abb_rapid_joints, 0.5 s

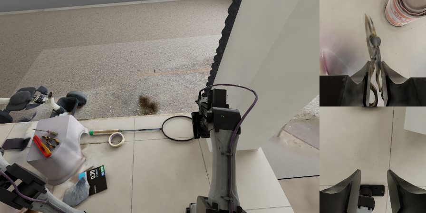R joints -11 86 111 -88 -6 -10, 276 -252 301, 47 1 -88, 0 -100 -1, 42. L joints 57 132 124 -63 -39 -65, 215 677 116, -38 56 -74, 80 60 4, 16. Camera -42 -57 886, 64 -4 -77, -7 -100 0
T_ROB_R: MoveAbsJ [-11.0,85.8,110.7,-87.7,-6.1,-9.7], vmax, fine, tool0;
T_ROB_R: g_MoveTo 41.9;
T_ROB_L: MoveAbsJ [56.5,131.9,124.1,-63.2,-38.9,-65.0], vmax, fine, tool0;
T_ROB_L: g_MoveTo 15.7;

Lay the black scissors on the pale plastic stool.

T_ROB_R: g_MoveTo 42.2;
T_ROB_L: MoveAbsJ [52.4,113.4,122.7,-52.0,-33.2,-42.3], vmax, fine, tool0;
T_ROB_L: g_MoveTo 0.0;
